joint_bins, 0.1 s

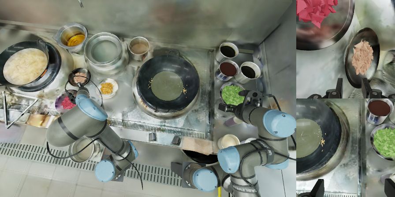R joints -73 -54 -111 -79 83 16, 370 -344 483, 48 0 -88, -1 -100 0, 88. L joints -46 -116 -129 20 83 -84, 552 590 134, 58 43 -69, 56 41 72, 32. Camera 109 45 1207, 34 3 -94, 8 -100 0

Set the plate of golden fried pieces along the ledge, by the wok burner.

128 128 128 128 128 128 255 128 128 128 128 128 128 92
